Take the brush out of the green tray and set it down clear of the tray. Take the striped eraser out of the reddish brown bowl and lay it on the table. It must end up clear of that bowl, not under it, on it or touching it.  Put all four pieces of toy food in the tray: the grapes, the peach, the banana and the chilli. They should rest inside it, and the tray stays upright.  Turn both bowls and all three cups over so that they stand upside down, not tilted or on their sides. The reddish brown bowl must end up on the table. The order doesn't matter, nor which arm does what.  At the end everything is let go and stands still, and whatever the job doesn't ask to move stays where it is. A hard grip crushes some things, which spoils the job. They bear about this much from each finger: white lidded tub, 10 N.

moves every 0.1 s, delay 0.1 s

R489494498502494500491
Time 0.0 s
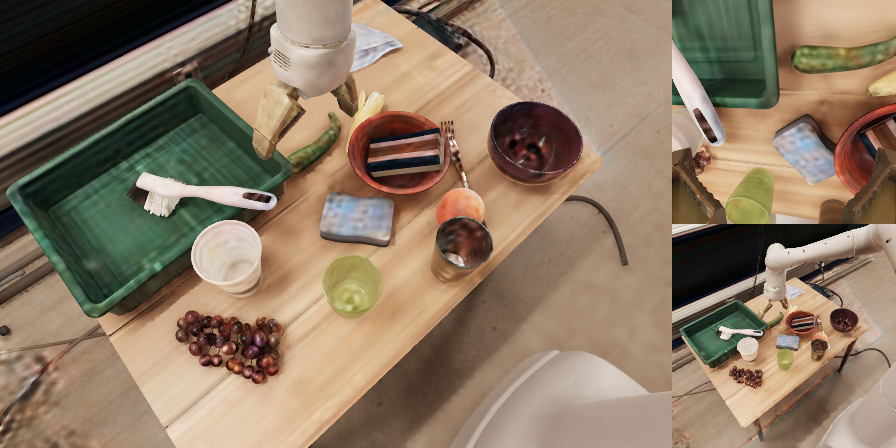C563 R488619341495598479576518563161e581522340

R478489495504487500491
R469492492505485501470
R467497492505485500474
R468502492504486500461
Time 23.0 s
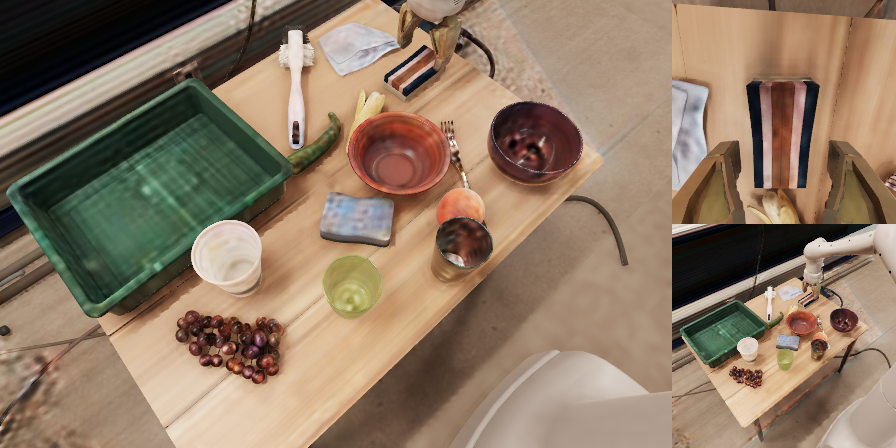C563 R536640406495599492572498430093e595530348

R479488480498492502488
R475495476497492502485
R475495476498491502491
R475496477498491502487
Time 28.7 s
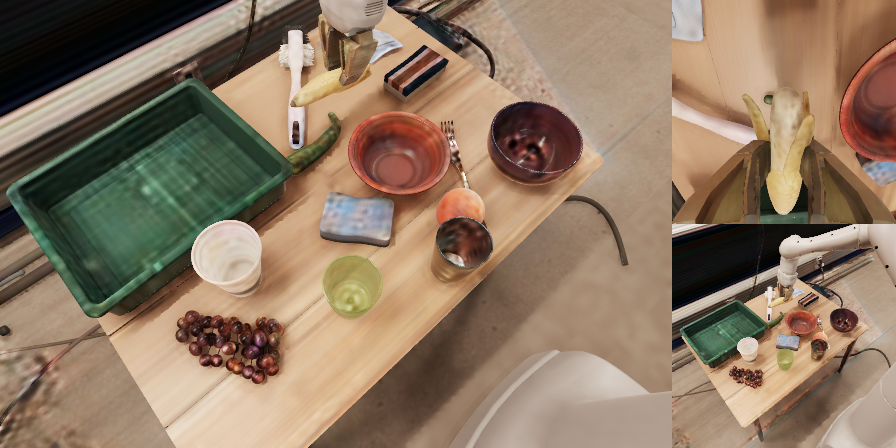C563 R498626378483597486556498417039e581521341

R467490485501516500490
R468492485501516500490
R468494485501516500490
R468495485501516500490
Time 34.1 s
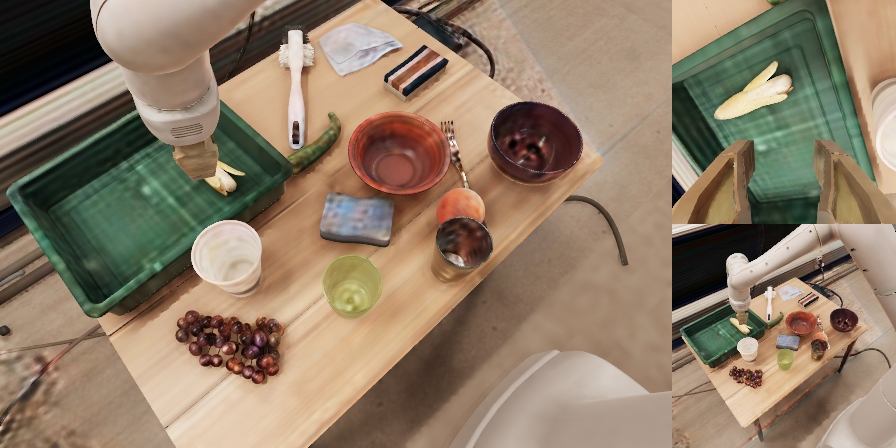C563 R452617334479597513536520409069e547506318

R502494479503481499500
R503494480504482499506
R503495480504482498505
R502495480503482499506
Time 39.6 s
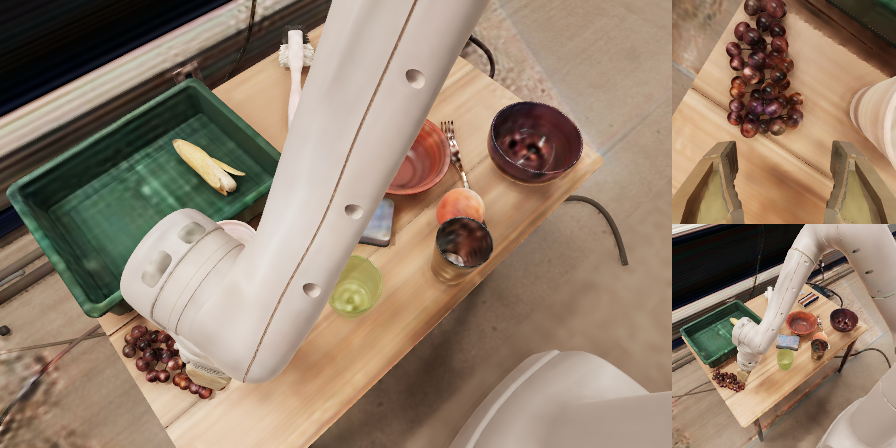C563 R463638276481598506525499597098e536507309

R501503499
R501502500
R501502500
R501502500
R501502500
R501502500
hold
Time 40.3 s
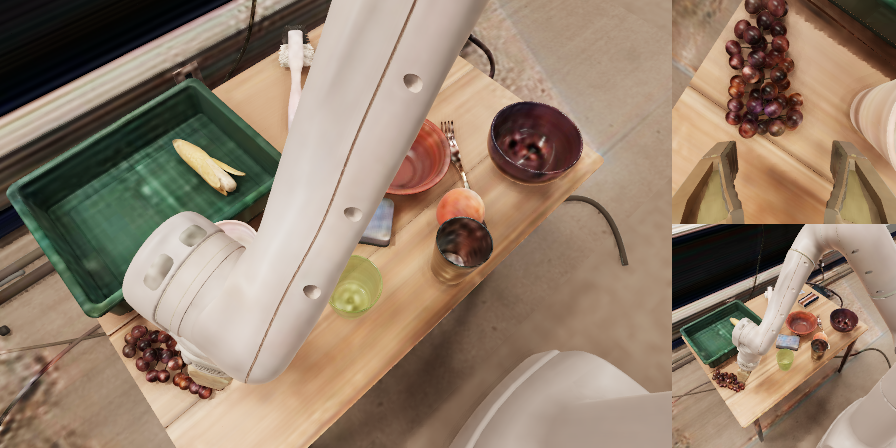C563 R463639276481598506524499597098e536508309

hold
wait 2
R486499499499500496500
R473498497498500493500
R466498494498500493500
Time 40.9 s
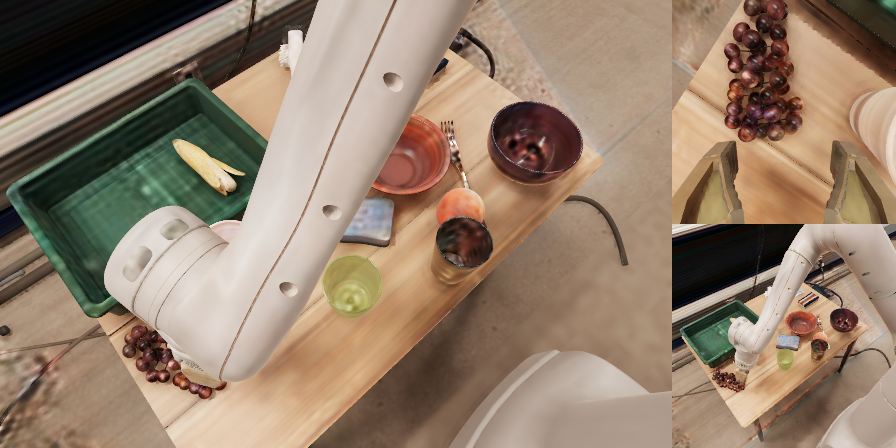C563 R460638276485599505524499597098e533510308

R467499494498500493500
R468503494497501493500
R468506495497501492500
R480516496498500494500
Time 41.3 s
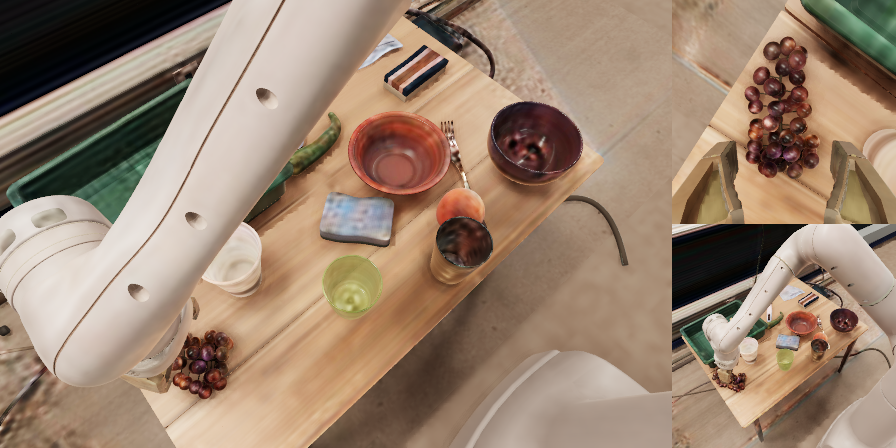C563 R446638274496600502524499597098e523517304

R491523496499500496500
R498522498500500496500
R498511498
R500509498
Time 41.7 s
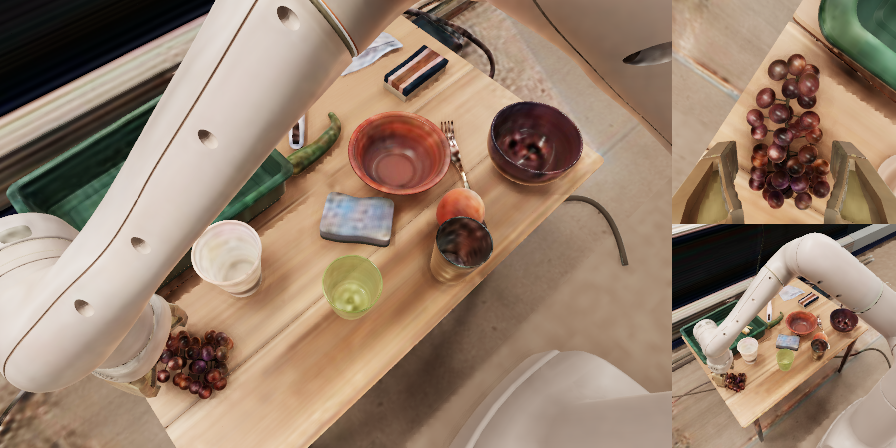C563 R442645274502600501524498597098e516524302

R500509499
R500510499
R500509499
R499507499
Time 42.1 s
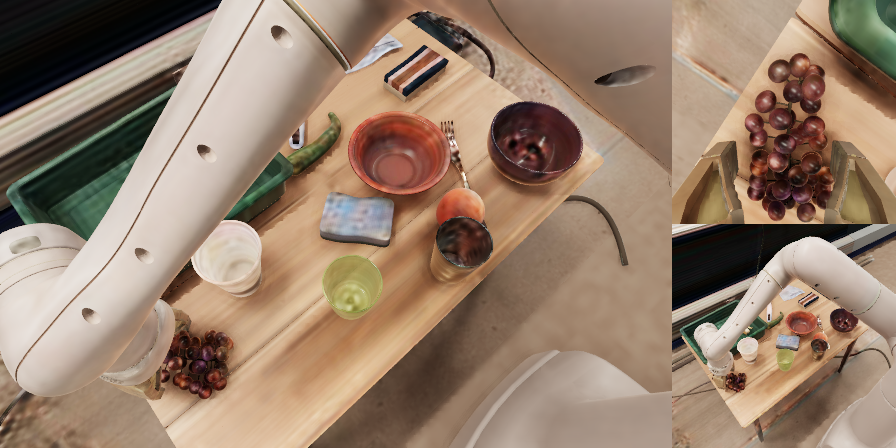C563 R442649273502600501524498597098e514526301

R499506499
R499505499
R499505499
R499504500
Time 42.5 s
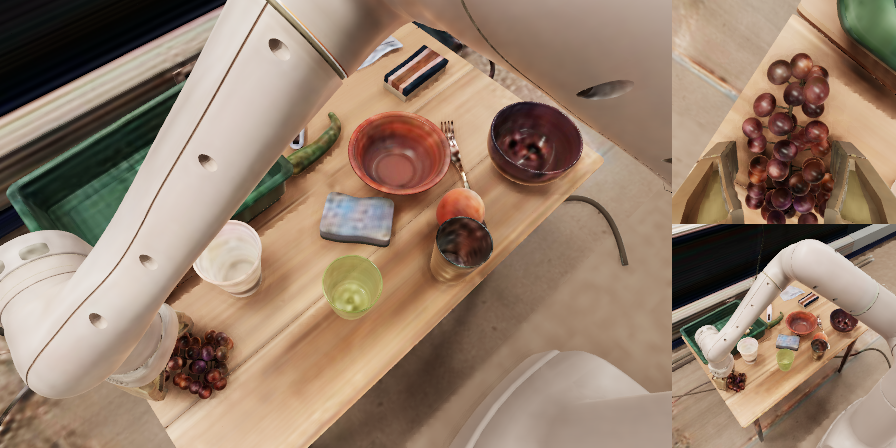C563 R442652273502600501524498597098e514527301

R499502499499500501460
R499501499499500501460
R501500500500500500460
R500501496500500500460
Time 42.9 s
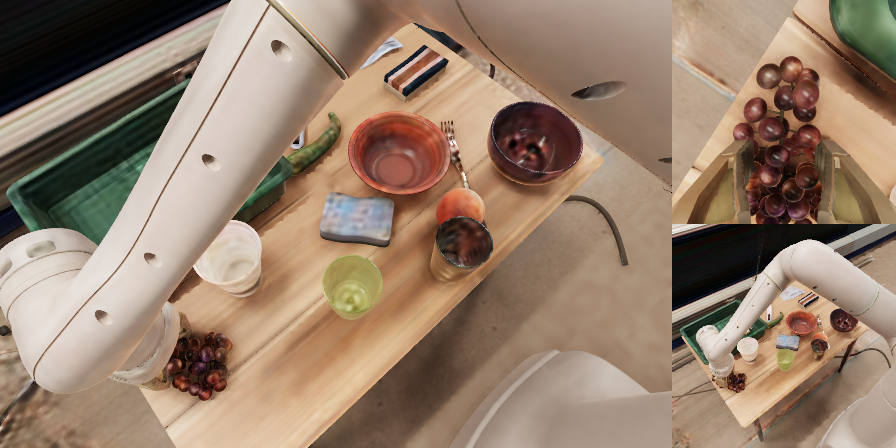C563 R442652274501600501524499597070e514528302

R500501496500500500460
R501500496499500499460
R501500496
R500501497
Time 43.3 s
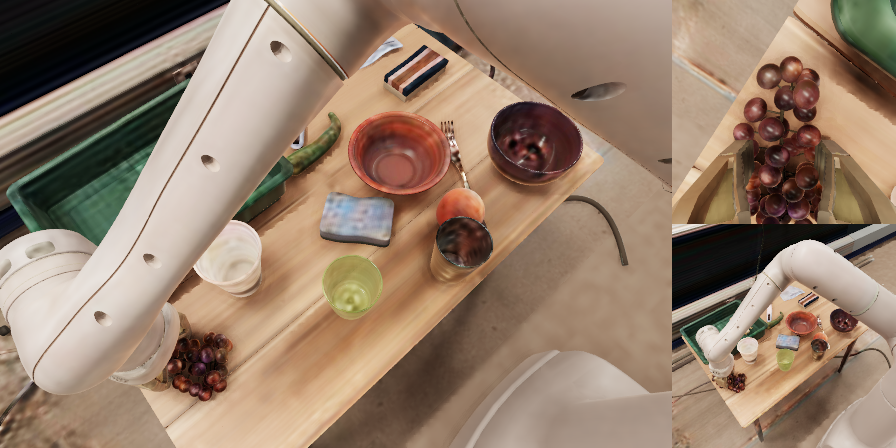C563 R442652274502600501524499597070e514528302

R500501497
R500501497
R500501497
R500501497
R500501498
R500500498
R500500498
R500501498
R500501498
R502488496
R504476493
R503456495500504501490
